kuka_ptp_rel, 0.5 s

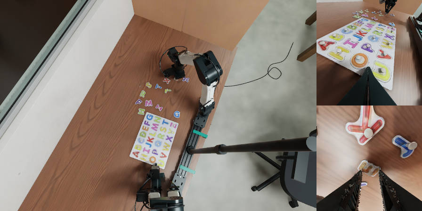R joints -35 108 60 -42 1 -75, 252 -438 20, 1 -1 -100, 64 -77 2, 37. L joints 26 94 9 -12 62 89, 155 165 19, 34 -81 -47, -89 -44 13, 0. Camera 166 119 1115, 11 -27 -96, -92 -39 0

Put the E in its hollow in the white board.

R: PTP_REL {A1 0.02, A2 0.34, A3 0.53, A4 -0.66, A5 0.08, A6 -0.06}
R: GRIP(0.0)
L: PTP_REL {A1 0.10, A2 0.05, A3 0.04, A4 -0.13, A5 -0.01, A6 0.18}
